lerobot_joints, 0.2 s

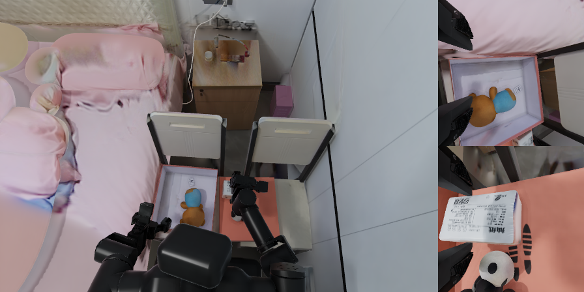R joints -18 -9 31 -80 -118 -29 -73, 442 -106 65, 13 15 -98, -99 5 -12, 82. L joints 35 14 8 -157 26 82 10, 269 228 217, 56 -7 -83, -16 -99 -3, 82. Camera 59 -44 1442, 41 1 -91, 5 -100 1
{"right_j1.pos": -18.1, "right_j2.pos": -9.2, "right_j3.pos": 31.4, "right_j4.pos": -80.0, "right_j5.pos": -117.9, "right_j6.pos": -29.2, "right_j7.pos": -73.0, "right_grip.pos": 100, "left_j1.pos": 34.7, "left_j2.pos": 14.2, "left_j3.pos": 7.9, "left_j4.pos": -157.4, "left_j5.pos": 25.5, "left_j6.pos": 82.2, "left_j7.pos": 9.7, "left_grip.pos": 100}

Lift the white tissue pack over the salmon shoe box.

{"right_j1.pos": -17.9, "right_j2.pos": -9.9, "right_j3.pos": 32.8, "right_j4.pos": -79.5, "right_j5.pos": -119.1, "right_j6.pos": -29.8, "right_j7.pos": -73.1, "right_grip.pos": 100, "left_j1.pos": 34.7, "left_j2.pos": 14.2, "left_j3.pos": 7.9, "left_j4.pos": -157.4, "left_j5.pos": 25.5, "left_j6.pos": 82.2, "left_j7.pos": 9.7, "left_grip.pos": 100}
